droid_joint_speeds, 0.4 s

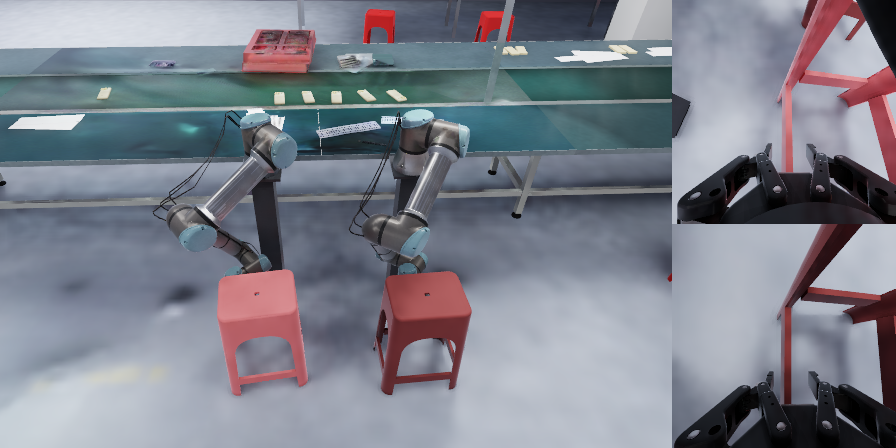R joints -122 30 93 -218 -80 53, -321 -313 127, -16 -11 -98, -98 -8 17, 58. L joints 217 29 95 -204 -73 27, -291 340 123, -13 -31 -94, -98 -12 18, 58. Camera -1540 59 1745, 77 -3 -64, -4 -100 0

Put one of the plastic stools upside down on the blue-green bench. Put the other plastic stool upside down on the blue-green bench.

[0.02, 0.05, -0.10, 0.05, 0.00, 0.02, 0.35, 0.03, 0.05, -0.08, 0.02, 0.01, 0.03, 0.35]
